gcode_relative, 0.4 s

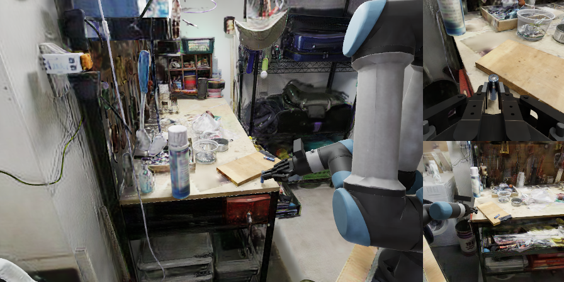R 462 -65 48, 77 40 -50, 46 -89 1, 13. Camera 72 615 560, 64 -63 -44, -71 -71 -1

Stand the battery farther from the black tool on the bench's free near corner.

G91 G1 X0.1 Y0.1 Z-1.9 A0.0 B0.0 C0.0 S0.0
